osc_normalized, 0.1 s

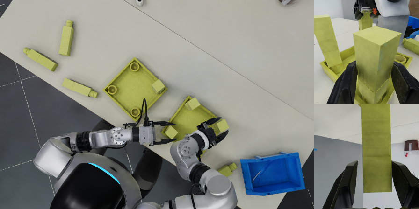R 325 -206 118, 76 -42 -49, 49 87 1, 42. L 222 -89 81, 60 -80 -10, -80 -60 0, 42. Camera 228 -22 1043, 4 3 -100, 55 -83 0

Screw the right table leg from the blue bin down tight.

[0.000, 0.000, 0.000, 0.000, 0.000, 0.000, -0.10, 0.000, 0.000, 0.000, 0.000, 0.000, 0.000, 1.00]
